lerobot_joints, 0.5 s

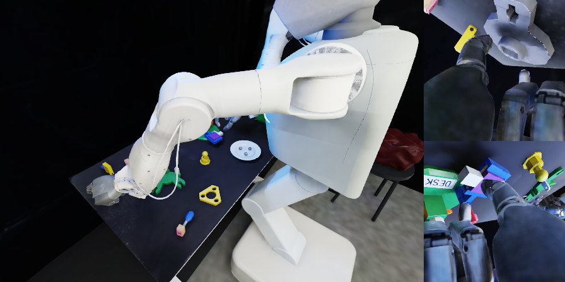R joints 114 -5 -63 111 -37 -59 -31, 395 12 84, 13 37 -92, -98 17 -7, 28, tips -47 -75 201, -45 -112 201, -26 -75 100, -5 -78 93, 13 -85 83. L joints 93 -44 -74 58 20 -41 11, 524 554 30, 60 -11 -79, 19 98 1, 59, tips -50 63 199, -50 132 200, -25 77 99, -4 79 94, 15 84 84. Camera -80 660 622, 51 -60 -62, -77 -64 0
{"right_j1.pos": 114.5, "right_j2.pos": -4.6, "right_j3.pos": -62.9, "right_j4.pos": 110.5, "right_j5.pos": -37.5, "right_j6.pos": -58.5, "right_j7.pos": -31.4, "right_grip.pos": 29, "right_thumb_x.pos": -47.2, "right_thumb_y.pos": -75.2, "right_thumb_z.pos": 200.8, "right_index_x.pos": -44.7, "right_index_y.pos": -112.3, "right_index_z.pos": 200.6, "right_middle_x.pos": -25.6, "right_middle_y.pos": -75.5, "right_middle_z.pos": 100.2, "right_ring_x.pos": -4.6, "right_ring_y.pos": -77.8, "right_ring_z.pos": 93.4, "right_little_x.pos": 13.5, "right_little_y.pos": -84.6, "right_little_z.pos": 83.3, "left_j1.pos": 92.8, "left_j2.pos": -44.3, "left_j3.pos": -74.3, "left_j4.pos": 58.0, "left_j5.pos": 20.3, "left_j6.pos": -40.9, "left_j7.pos": 11.0, "left_grip.pos": 62, "left_thumb_x.pos": -50.0, "left_thumb_y.pos": 62.8, "left_thumb_z.pos": 199.0, "left_index_x.pos": -50.0, "left_index_y.pos": 132.2, "left_index_z.pos": 199.9, "left_middle_x.pos": -24.6, "left_middle_y.pos": 76.6, "left_middle_z.pos": 99.3, "left_ring_x.pos": -4.4, "left_ring_y.pos": 78.7, "left_ring_z.pos": 94.3, "left_little_x.pos": 14.9, "left_little_y.pos": 84.1, "left_little_z.pos": 84.1}

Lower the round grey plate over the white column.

{"right_j1.pos": 114.5, "right_j2.pos": -4.6, "right_j3.pos": -62.9, "right_j4.pos": 110.5, "right_j5.pos": -37.5, "right_j6.pos": -58.5, "right_j7.pos": -31.4, "right_grip.pos": 32, "right_thumb_x.pos": -47.1, "right_thumb_y.pos": -75.4, "right_thumb_z.pos": 200.8, "right_index_x.pos": -44.6, "right_index_y.pos": -112.0, "right_index_z.pos": 200.5, "right_middle_x.pos": -25.7, "right_middle_y.pos": -75.5, "right_middle_z.pos": 100.1, "right_ring_x.pos": -4.6, "right_ring_y.pos": -77.8, "right_ring_z.pos": 93.4, "right_little_x.pos": 13.4, "right_little_y.pos": -84.7, "right_little_z.pos": 83.3, "left_j1.pos": 90.6, "left_j2.pos": -43.3, "left_j3.pos": -73.3, "left_j4.pos": 55.6, "left_j5.pos": 21.1, "left_j6.pos": -40.2, "left_j7.pos": 11.1, "left_grip.pos": 65, "left_thumb_x.pos": -49.9, "left_thumb_y.pos": 63.2, "left_thumb_z.pos": 199.0, "left_index_x.pos": -49.8, "left_index_y.pos": 131.6, "left_index_z.pos": 199.8, "left_middle_x.pos": -24.6, "left_middle_y.pos": 76.6, "left_middle_z.pos": 99.3, "left_ring_x.pos": -4.4, "left_ring_y.pos": 78.7, "left_ring_z.pos": 94.3, "left_little_x.pos": 14.8, "left_little_y.pos": 84.1, "left_little_z.pos": 84.1}
